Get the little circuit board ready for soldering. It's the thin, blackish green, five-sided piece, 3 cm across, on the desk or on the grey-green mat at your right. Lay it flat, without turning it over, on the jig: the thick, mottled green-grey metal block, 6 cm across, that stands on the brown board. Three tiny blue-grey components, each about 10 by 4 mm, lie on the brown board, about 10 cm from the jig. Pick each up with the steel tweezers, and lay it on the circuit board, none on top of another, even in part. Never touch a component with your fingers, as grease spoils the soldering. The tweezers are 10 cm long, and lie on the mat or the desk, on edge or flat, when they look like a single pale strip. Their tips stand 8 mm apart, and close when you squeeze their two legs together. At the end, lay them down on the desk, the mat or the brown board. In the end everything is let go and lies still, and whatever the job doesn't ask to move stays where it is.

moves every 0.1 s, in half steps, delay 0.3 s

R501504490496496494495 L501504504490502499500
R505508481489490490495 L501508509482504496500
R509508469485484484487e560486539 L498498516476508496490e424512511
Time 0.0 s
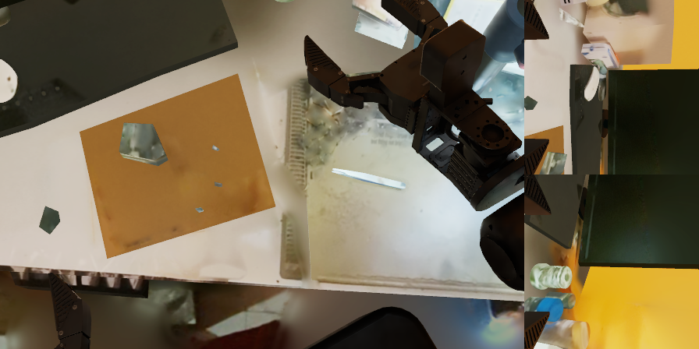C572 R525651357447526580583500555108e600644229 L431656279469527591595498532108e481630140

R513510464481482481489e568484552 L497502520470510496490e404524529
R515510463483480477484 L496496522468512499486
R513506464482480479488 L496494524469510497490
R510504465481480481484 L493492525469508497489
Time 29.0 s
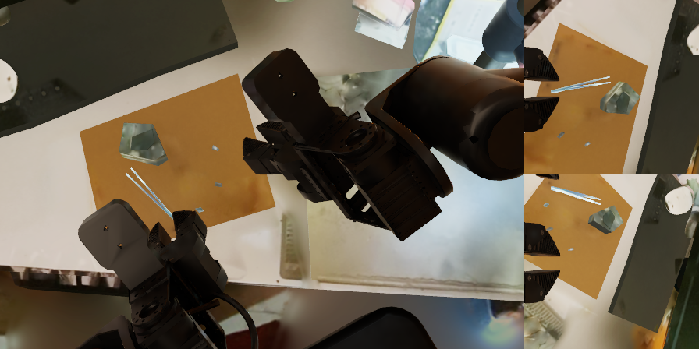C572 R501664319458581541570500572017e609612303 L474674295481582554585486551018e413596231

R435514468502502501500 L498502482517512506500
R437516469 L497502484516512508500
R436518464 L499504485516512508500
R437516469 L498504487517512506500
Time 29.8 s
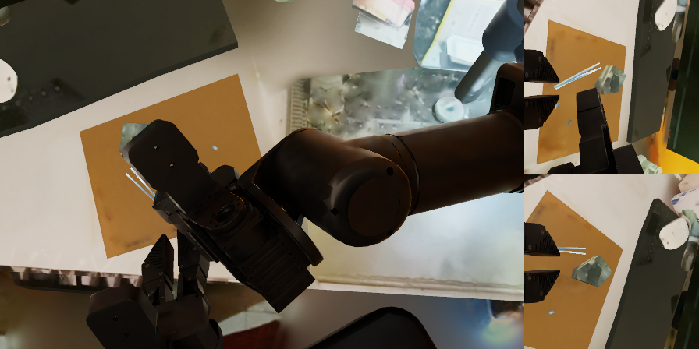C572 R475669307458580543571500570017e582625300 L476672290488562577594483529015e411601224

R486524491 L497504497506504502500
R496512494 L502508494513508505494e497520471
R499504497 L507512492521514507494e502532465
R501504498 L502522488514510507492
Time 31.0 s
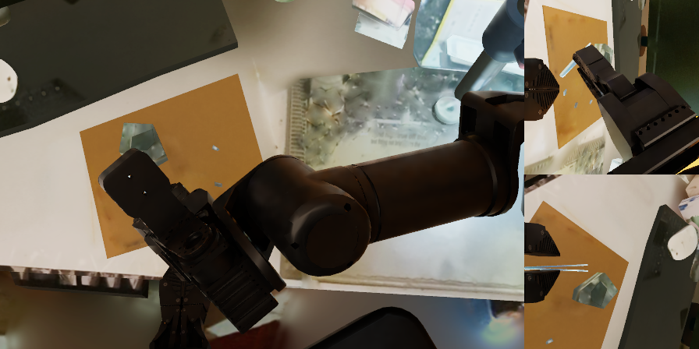C572 R469677303458580543572501570017e576629296 L480677286501536593599488503000e412612212

hold
L499498504
L499498504
hold
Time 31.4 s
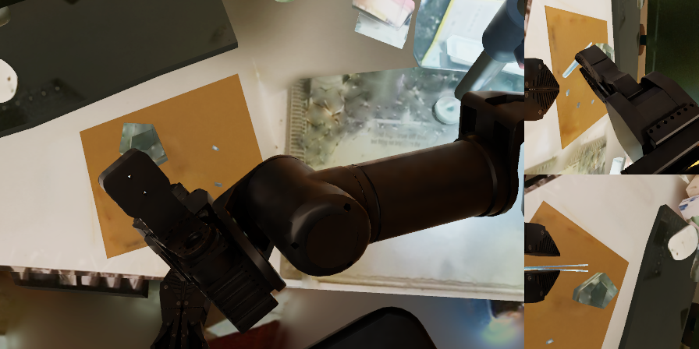C572 R469677303458580543572501570017e576629296 L480678286501535594599489503000e412614211

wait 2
R504504501
R508508503
R508508501500502500500
R507510498
R505514498
R503512497
R503512497
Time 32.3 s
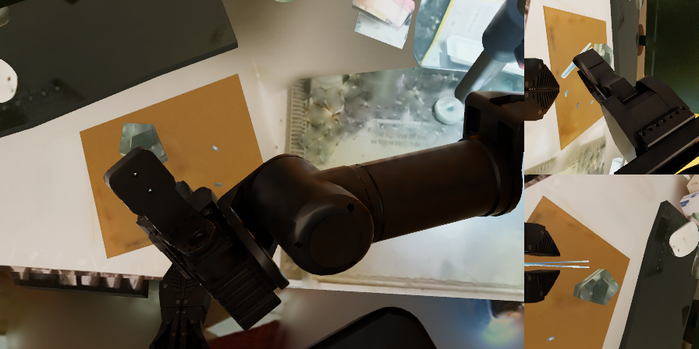C572 R470679304458580543572500569017e577629296 L480678286501535594599489503000e412614211

R501512498
R503512499
R501508498
R501508498
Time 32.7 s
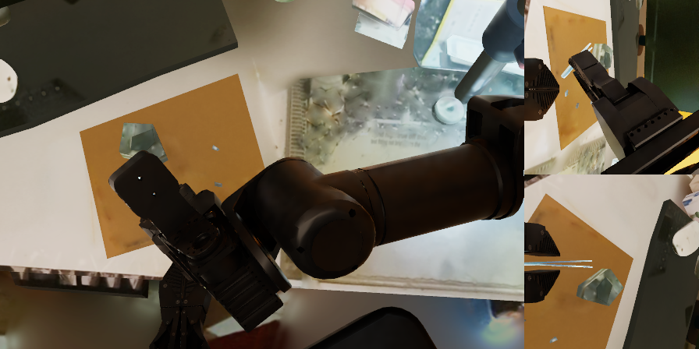C572 R470681304458580543572501569017e578629295 L480678286501535594599489503000e412614211

R501508498
R501510496
R500500500
R500500500500500500500
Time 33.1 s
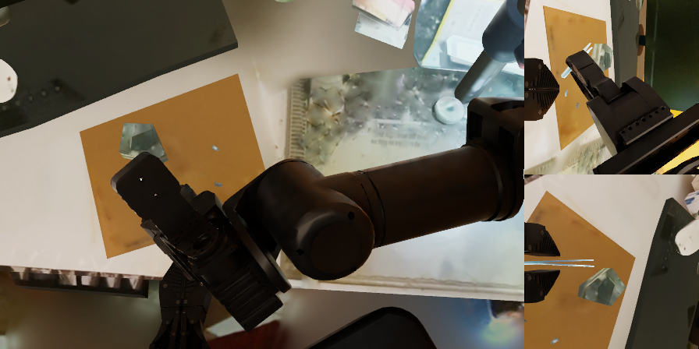C572 R470682304458580543572501569017e578630295 L480678286501535594599489503000e412614211

hold
hold
hold
hold
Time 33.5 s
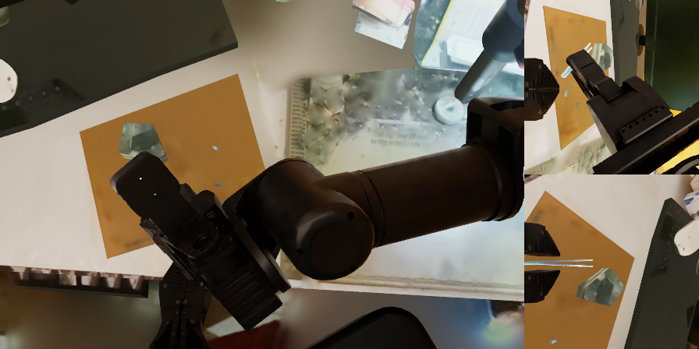C572 R470682305458579544572501569017e578630295 L480678286501535594599489503000e412614211

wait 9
R501498498
R501496496499500497500
R503498497
hold
hold
hold
R499498502500500500494
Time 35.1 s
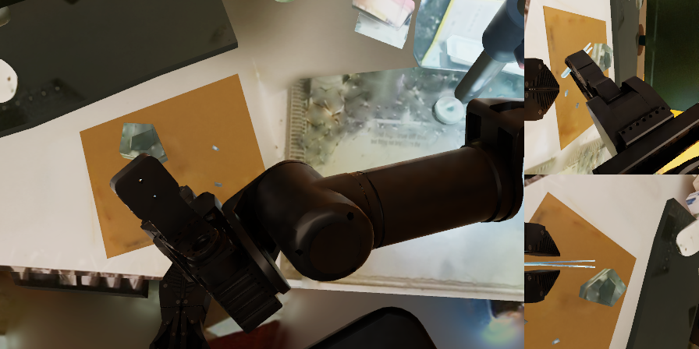C572 R470682304458580543572500569017e578630295 L480678286501535594599489503000e412614211

R499498502500500500494
R499498502500500500491
R499498502500500500494
hold
hold
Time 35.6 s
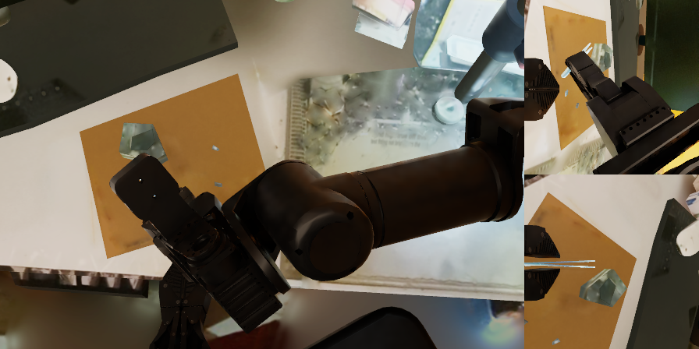C572 R470682304458580543572500569012e578630295 L480678286501535594599489503000e412614211

hold
hold
hold
hold
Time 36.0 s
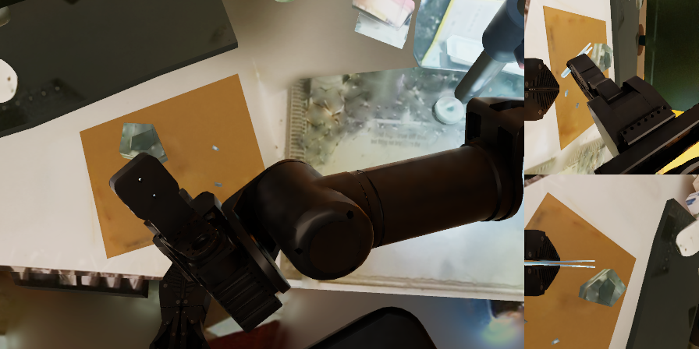C572 R470682304458580543572500569005e578630295 L480678286501535594599489503000e412614211

hold
hold
hold
R500500500500500500508
R500500500500500500508
R500500500500500500506
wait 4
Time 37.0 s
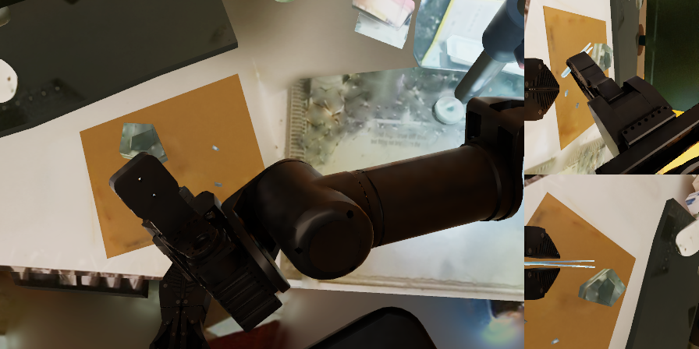C572 R470682304458580543572500569012e578630295 L480678286501535594599489503000e412614211

R497500501
R497500503502502501500
R497500503
hold
R498502499500500500495
R499500497500500500495
R499500497500500500494
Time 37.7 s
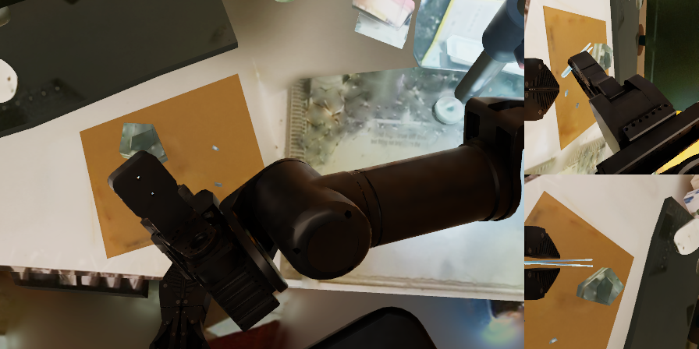C572 R470681305459580544573500569012e577630295 L480678286501535594599489503000e412614211

R500500500500500500495
hold
hold
hold
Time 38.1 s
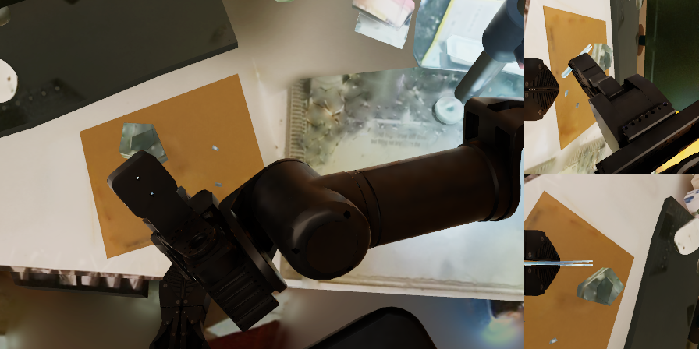C572 R470682305459580544573500568004e577630295 L480678286501535594599489503000e412614211

hold
R500500500500500500514
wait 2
R500500500500500500495
R500500500500500500492
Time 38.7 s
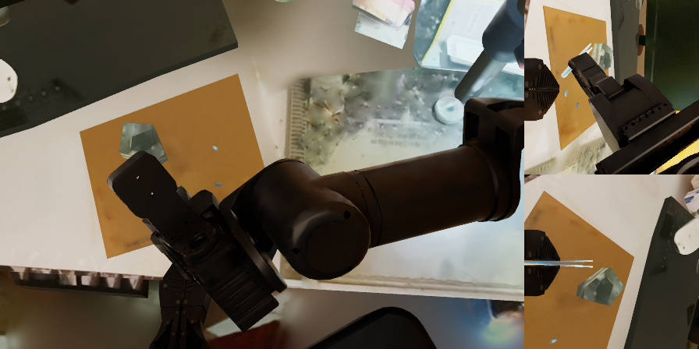C572 R470682305459580544573500568009e577630295 L480678286501535594599489503000e412614211

R500500500500500500494
hold
hold
hold
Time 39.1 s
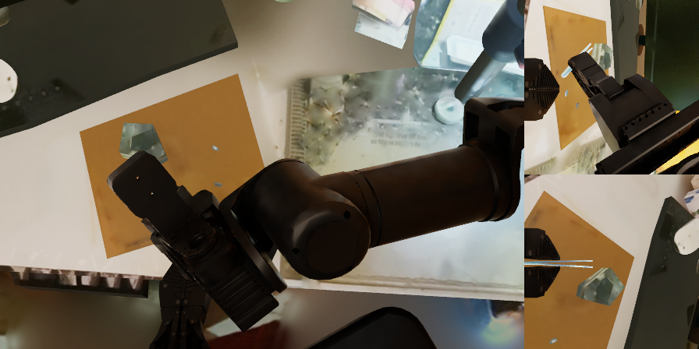C572 R470682305459580544573500568007e577630295 L480678286501535594599489503000e412614211

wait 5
R500500500500500500508
R500500500500500500508
R500500500500500500506
hold
hold
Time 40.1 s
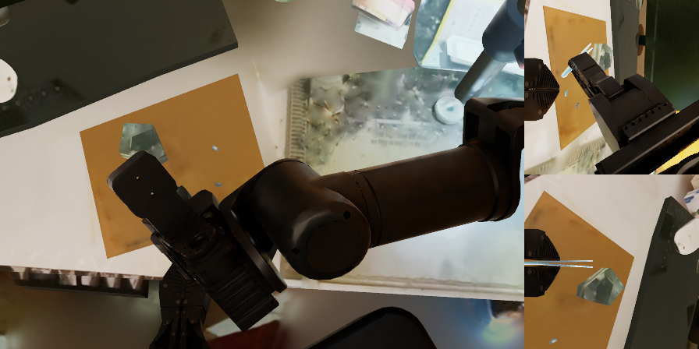C572 R470682305459580544573500568009e577630295 L480678286501535594599489503000e412614211

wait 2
R497500501
R497500503500502500500
R497500503
hold
R501500504502502501495
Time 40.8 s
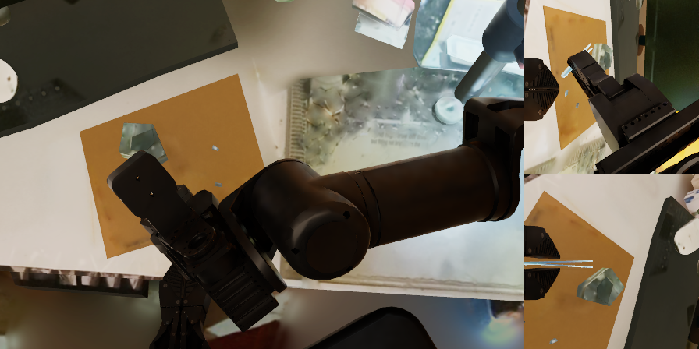C572 R470682305459580544573500568012e577630295 L480678286501535594599489503000e412614211

R501498503502502501495
R500500500500500500494
R498500499500500500495
hold
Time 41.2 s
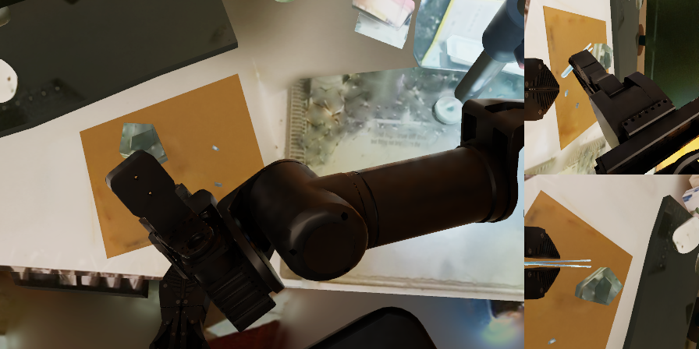C572 R469682305459580545574500568009e577630295 L480678286501535594599489503000e412614211

hold
hold
hold
R502500501500500500514
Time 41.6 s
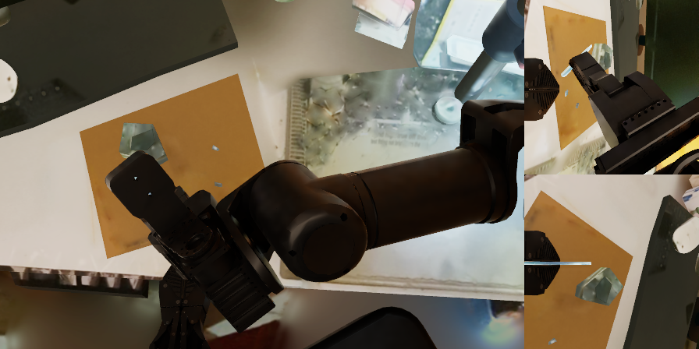C572 R469682305459580545574500568004e577630295 L480678286501535594599489503000e412614211

hold
hold
R500500500500500500495
R500500500500500500492
R500500500500500500494
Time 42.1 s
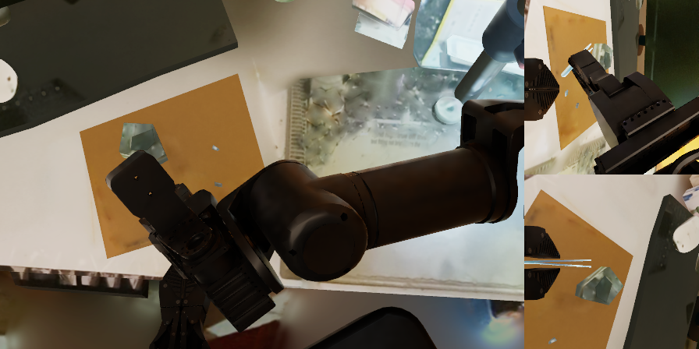C572 R469682305459580545574500567014e577630295 L480678286501535594599489503000e412614211

hold
hold
hold
hold
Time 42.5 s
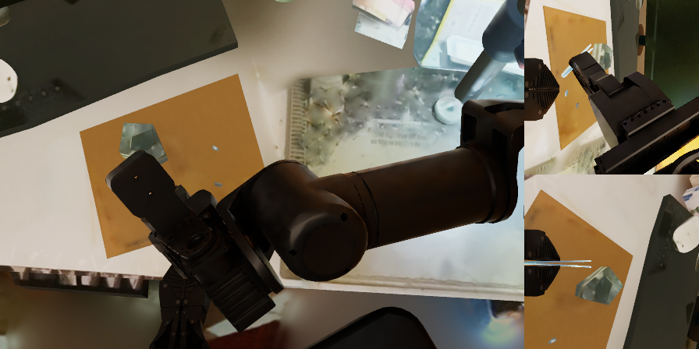C572 R469682305459580545574500567006e577630295 L480678286501535594599489503000e412614211

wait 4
R503482499
R507464498
R516454502498492499500
R528454504497486497500
R545468512494480492500
R553482513494472487500
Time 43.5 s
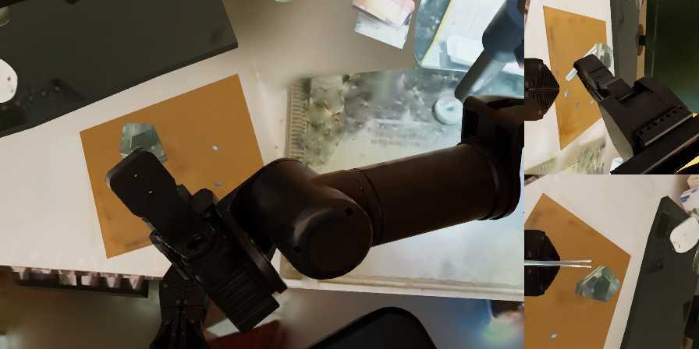C572 R471678304459580544573500569006e578628296 L480678286501535594599489503000e412614211

R558488517495470485500
R558488515494468487500
R558490517494468487500
R560490517495470485500
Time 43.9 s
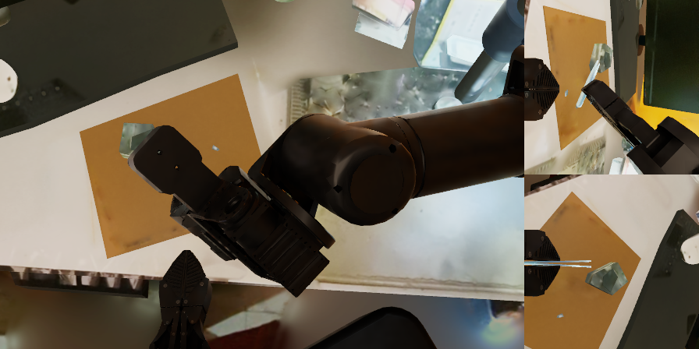C572 R481673304459586532560498580006e586621303 L480678286501535594599489503000e412614211

R556490516494472487500
R550492516495474490500
R535494515496482492500
R524504511498488493500
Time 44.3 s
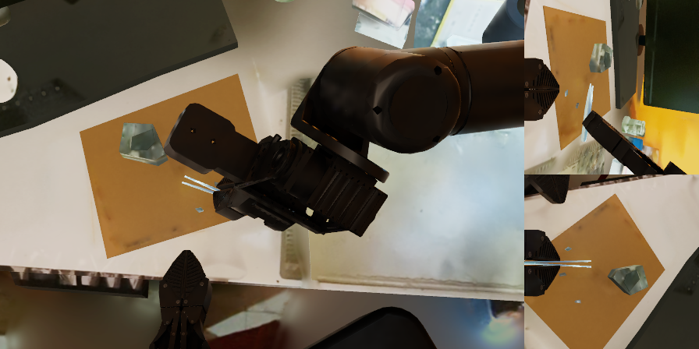C572 R493672305463591517538499592006e593611309 L480678286501535594599489503000e412614211

R521512506498490495500
R519514507499492496500
R516512508499494497500
R511510504499494497500
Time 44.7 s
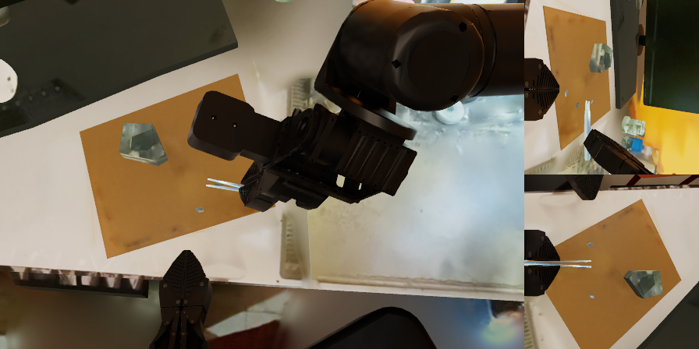C572 R500673306466594509525500597006e597606311 L480678286501535594599489503000e412614211

R512508507499496497500
R511508504499494497500
R512508507
R509506505501496498500
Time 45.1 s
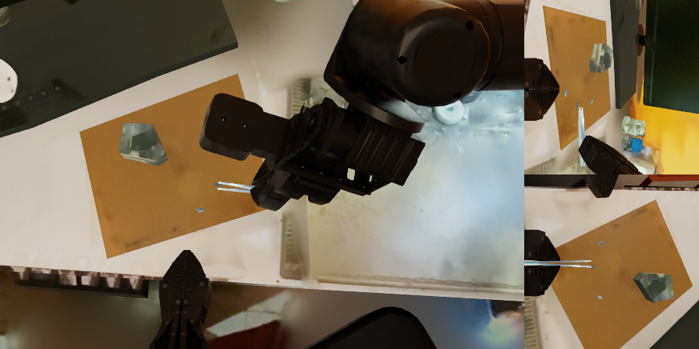C572 R503675307468595506520500598006e598605311 L480678286501535594599489503000e412614211

R504504501
Re501490504
Re501490504
R501500504
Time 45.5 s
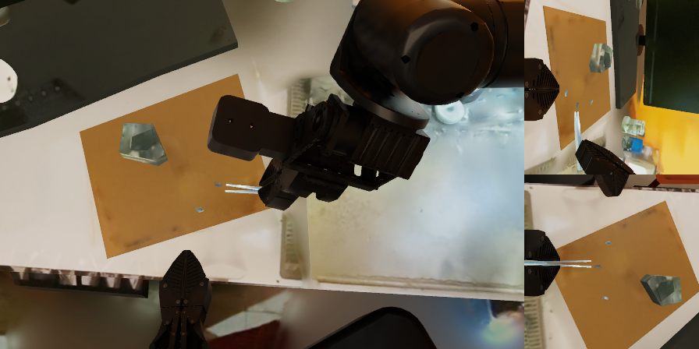C572 R506677307469595505517500599006e599605311 L480678286501535594599489503000e412614211

hold
hold
hold
R497504501500504500500
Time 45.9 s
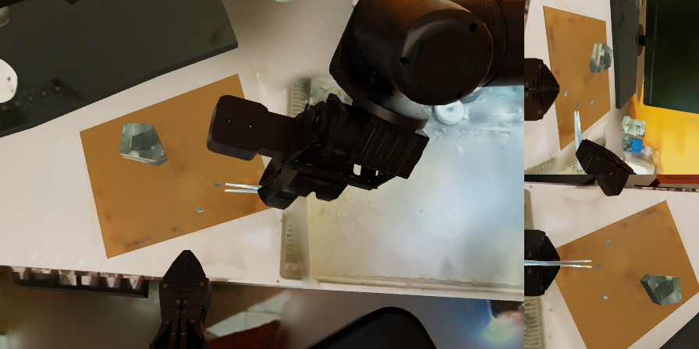C572 R505677308469595505517500599006e599604312 L480678286501535594599489503000e412614211

R497508503498508499500
R496508501498506499500
R494506500
R492504497
R491502501
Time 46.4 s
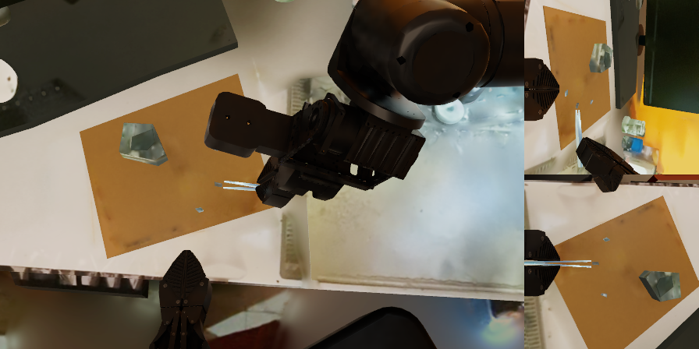C572 R505677308469595506520500598006e599604311 L480678286501535594599489503000e412614211

R491500501
R490500503
R496500501
hold
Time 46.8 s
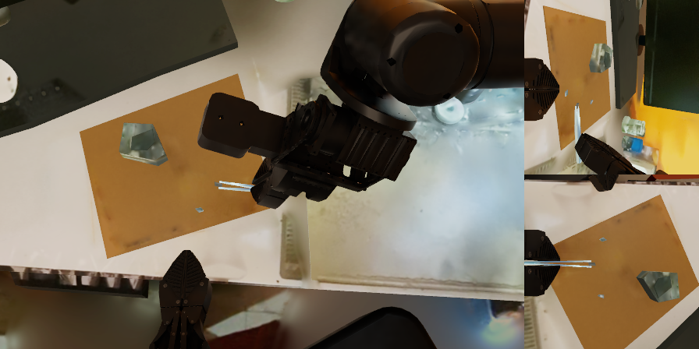C572 R503678308469595506520500598006e597605312 L480678286501535594599489503000e412614211

hold
hold
R503502499498500499495
R502502501500500500495
hold
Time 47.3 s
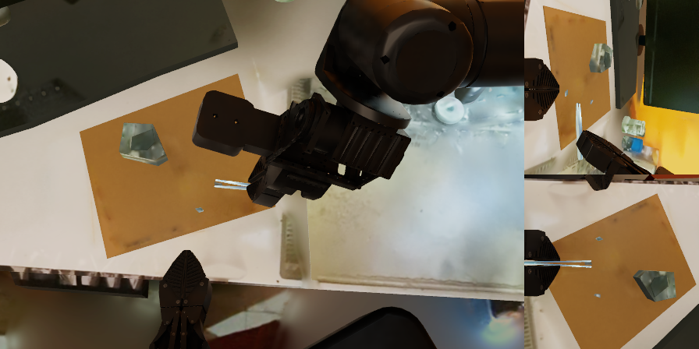C572 R502678309469595506520500598006e596605312 L480678286501535594599489503000e412614211

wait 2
R494476498500508500504 L499500515
R489450496500516500500 L501500528
R468438501499524502500 L501496545
R454442505500530500500 L500498553
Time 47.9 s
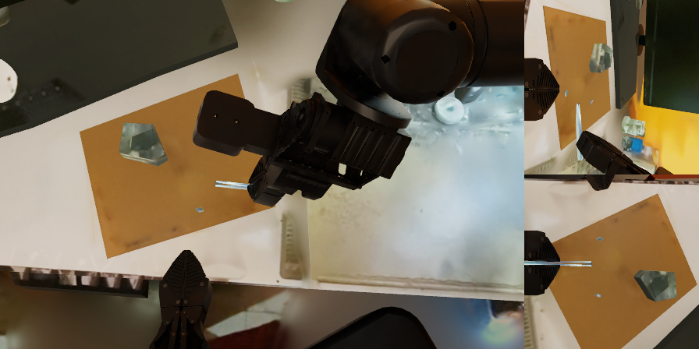C572 R502677309470595506522500598004e596604312 L480678286501535594599489503000e412613211

R466464505500518500500 L499496538
R457486508500520500500 L498496540e504502508
R440496514500532500500 L500500549e505502510
R454498503499518502500 L498496535
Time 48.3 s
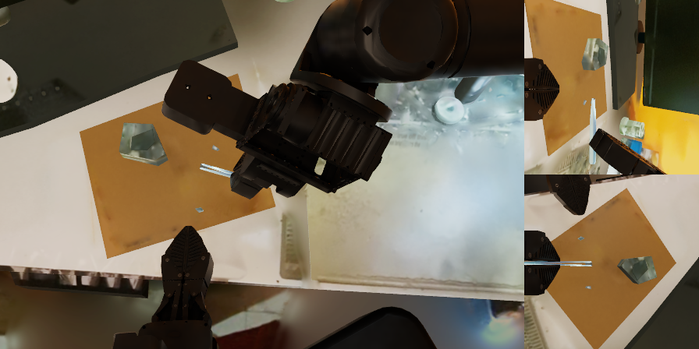C572 R496666309471595511538500592004e590603314 L480678295501535594599489503000e413613215

R460500505500516500500 L501496532503500499500
R453500513500524500500e454490505 L499500538
R451500506497522501500e453484507 L498496540
R464504511500514500500 L497496531
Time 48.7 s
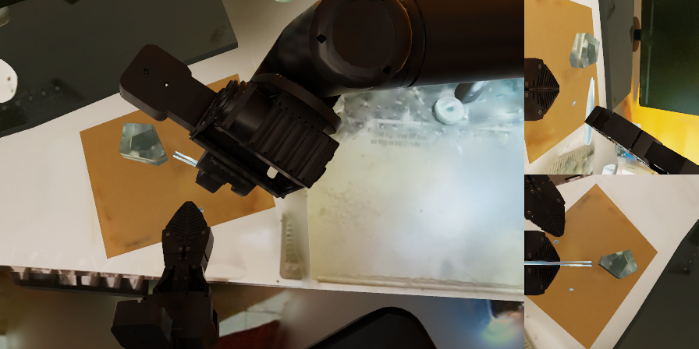C572 R487665311473595516553500585004e582604314 L480678302501535594599489503000e414613217

R471510509501508498500 L500498523
R478510507500506500500 L500498519
R482506508e483484505 L500498517
R485506507500504500500e485478507 L499498515
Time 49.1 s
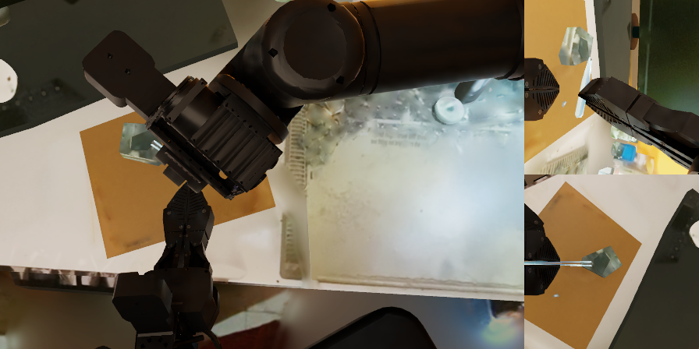C572 R479666313476595519563501577004e574602315 L480677309501535594599488503000e415613220

R487504508 L500500513
R486506503500504500500 L499500510
R486506503 L500500511
R488504504500504500500 L500500511
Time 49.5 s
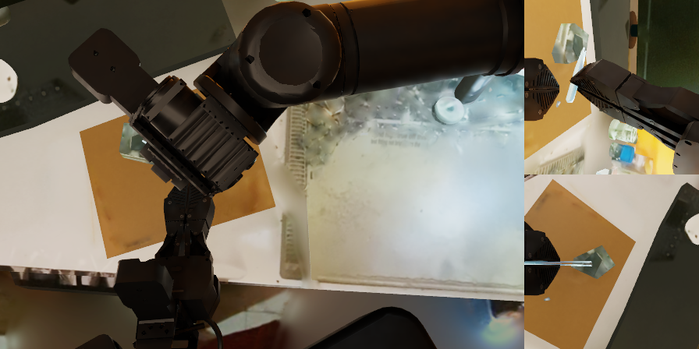C572 R476668315476595520566500575004e571601315 L480677312501535594599488503000e416613222

R493502502e492486504 L500498506
Re496486505
hold
hold
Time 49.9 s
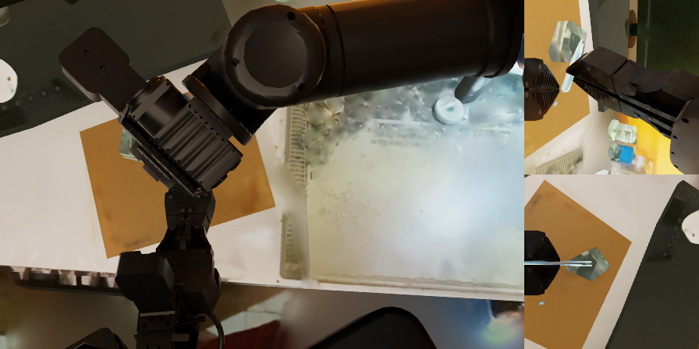C572 R473669315477595520568501574004e569600315 L480677313501535594599488503000e416613223

hold
R503504497 L498498499
R508508496 L497498497
R505508498
R503508499
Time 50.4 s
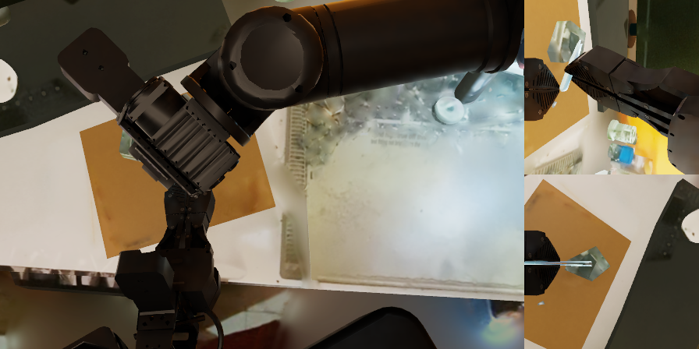C572 R473669315477595521568500574004e568599315 L480677314501534594599488503000e416613223

R500504500
Re499488504
Re499488504
hold
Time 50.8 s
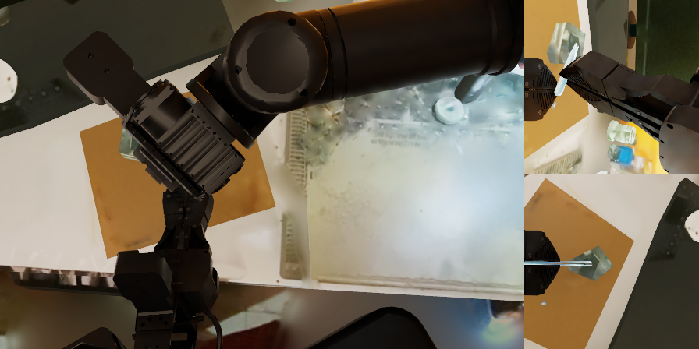C572 R474670315477595520568501573004e569600315 L480677314501534594599488503000e416613223

hold
hold
L500498500
L500496500
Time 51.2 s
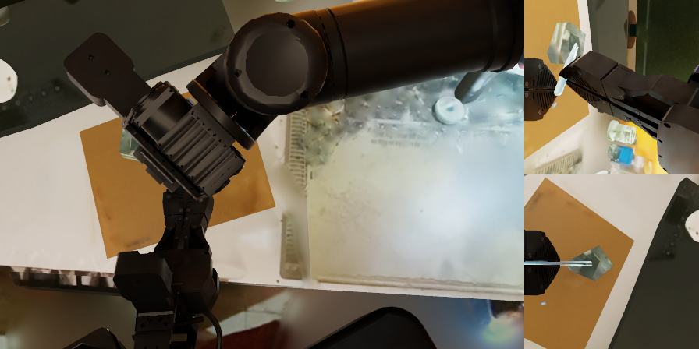C572 R474670315477595521568500574004e569599316 L480677313501534594599488503000e416613223

L500496500
L500496500
L500496500
L500494500
L498496499
L498494499
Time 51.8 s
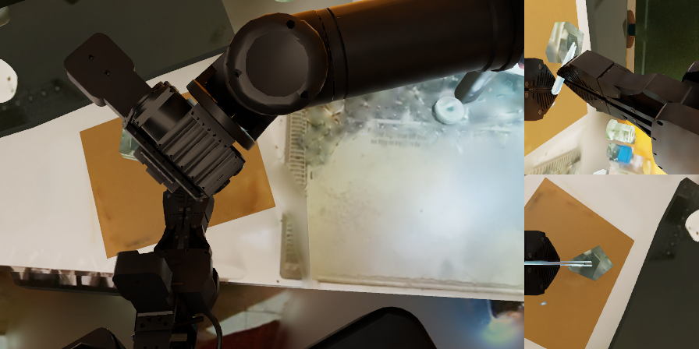C572 R474670315477595521568501574004e569598316 L480676313502534594599488503000e416612223

L499494502
L499492502
L500500500
hold
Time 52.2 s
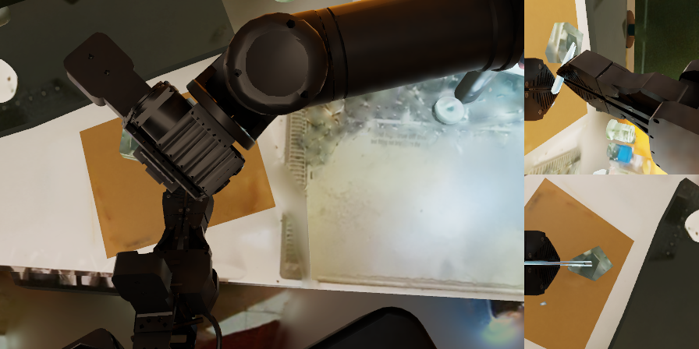C572 R474670315477595521568501574004e569598316 L480675313502535594599489503000e415612222

hold
hold
hold
hold
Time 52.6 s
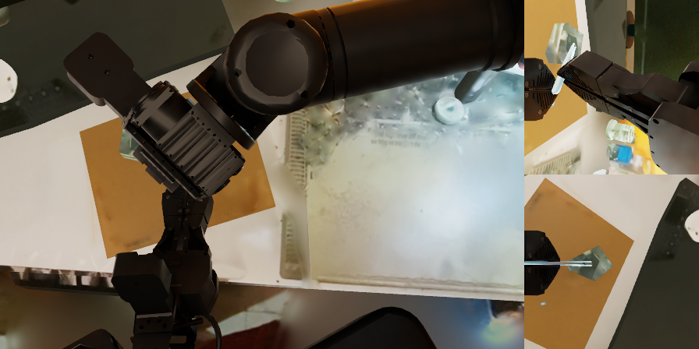C572 R474670315477595521568501574004e569598316 L480675313501535594599489503000e415612222

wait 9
R500502500
R500502500500502500514
hold
hold
R499498502500500500494
R499498502500500500491
R499498502500500500493
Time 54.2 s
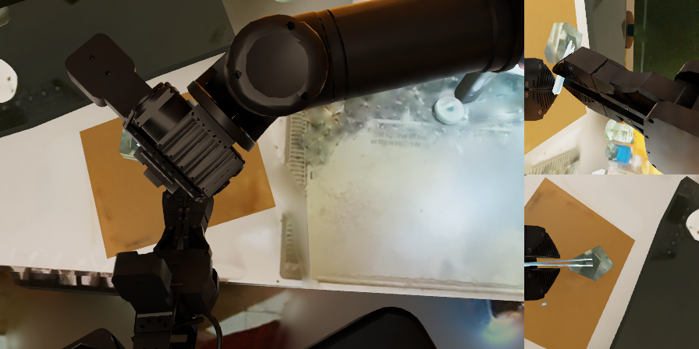C572 R474671315477595520568501573014e569599316 L480675313501534594599488503000e415612222

hold
hold
hold
hold
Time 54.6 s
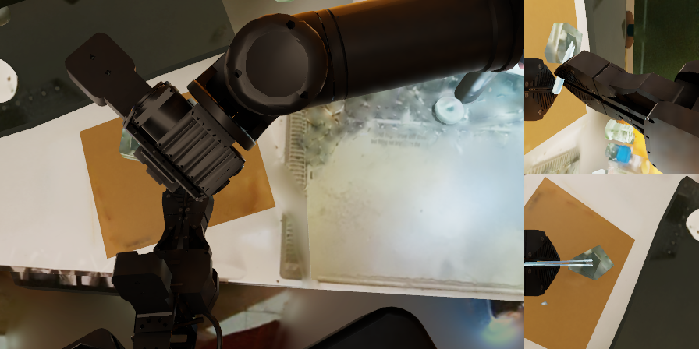C572 R474671315477595521568501573005e569598316 L480675313501534594599488503000e415612222

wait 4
R498500499500500500508
R498500499500500500508
R500500500500500500507
hold
hold
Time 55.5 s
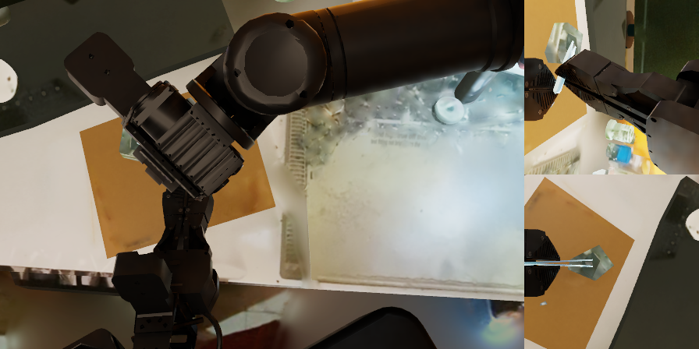C572 R474671315477595520568501573008e569598316 L480675313501534594599488503000e415612222

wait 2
R503498499501498503500
R506496496
R503498497
hold
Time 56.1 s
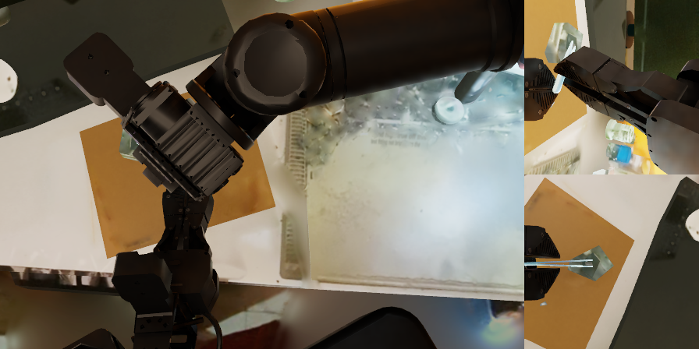C572 R474671315477595520568501573013e569598316 L480675313501534594599488503000e415612222

R499500502499500502495
R499500502499500502495
R499500502500500500493
R498500499500498500495
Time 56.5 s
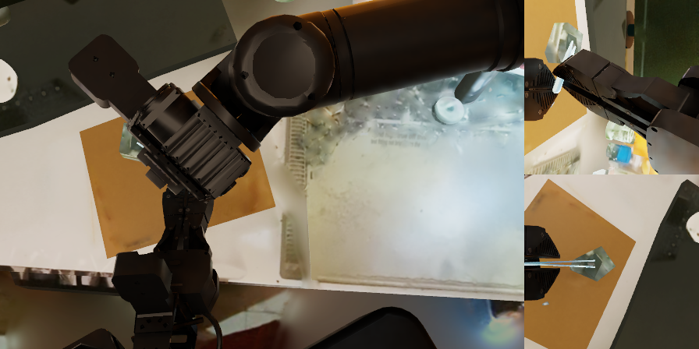C572 R475670314476595520567501574012e570598316 L480675313501534594599488503000e415612222

R500500500500500500495
hold
hold
hold
